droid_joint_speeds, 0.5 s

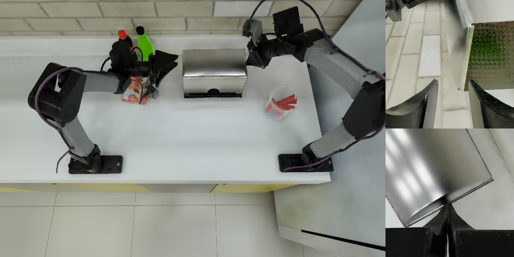R joints 24 94 76 -33 -26 -28, 352 -180 162, 33 63 -70, 88 -48 -2, 0. L joints -24 106 47 47 66 101, 350 94 169, 1 -100 -8, 0 8 -100, 37. Camera -158 25 878, 33 0 -94, -1 -100 -1

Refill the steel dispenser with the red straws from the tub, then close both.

[0.00, 0.00, 0.00, 0.01, 0.00, 0.01, 1.00, 0.00, 0.00, 0.02, -0.05, 0.02, 0.04, 0.58]
